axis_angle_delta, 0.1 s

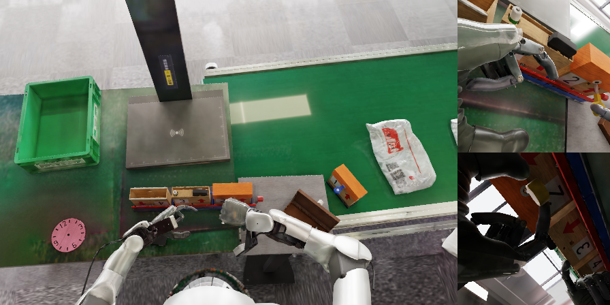R 393 -51 117, 56 -3 -83, 2 100 -2, 26, tips 23 113 117, 23 145 121, 2 108 56, -15 114 66, -36 110 60. L 358 107 130, -28 -89 -37, -94 33 -9, 69, tips 22 -102 130, 23 -183 126, 2 -109 60, -15 -115 69, -37 -114 64. Camera 73 -34 1300, 43 -1 -90, -3 -100 -1

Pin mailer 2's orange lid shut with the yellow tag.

right position: 0.7 -0.1 0.2; rotation: -0.40 -0.91 -0.08 0.6; gripper: 0.0; thumb: 0.0 0.0 0.0
left position: 0.0 0.0 0.0; gripper: 7.2; thumb: 0.0 -0.1 0.0; index: 0.0 0.0 0.0; middle: 0.0 0.0 0.0
